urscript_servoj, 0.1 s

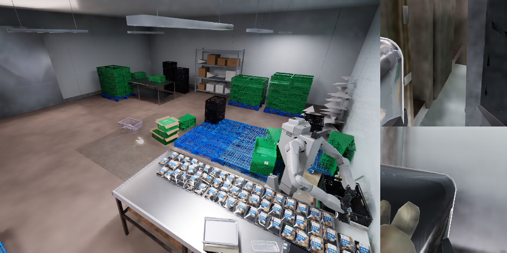R joints -65 -45 91 79 -84 -47 4, 657 -172 94, 19 37 -91, 55 -81 -21, 0. L joints 50 33 -74 -88 -30 -8 66, 569 11 87, 7 -27 -96, -50 83 -26, 53. Torso joints -221. Base. Camera 960 -2042 1727, -79 42 -45, 47 88 0
servoj([-1.1282, -0.7938, 1.5918, 1.3795, -1.4713, -0.8123, 0.0630]) # right
rq_move(255) # right
servoj([0.8690, 0.5713, -1.2993, -1.5325, -0.5308, -0.1316, 1.1537]) # left
rq_move(104) # left
set_torso([-0.221])
set_base([0.000, 0.000, 0.0000])

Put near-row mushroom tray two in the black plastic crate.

servoj([-1.1274, -0.7816, 1.5893, 1.4052, -1.4962, -0.8162, 0.0179]) # right
servoj([0.8578, 0.6101, -1.2970, -1.5651, -0.5308, -0.1216, 1.1482]) # left
rq_move(101) # left
set_base([0.000, 0.000, 0.0007])
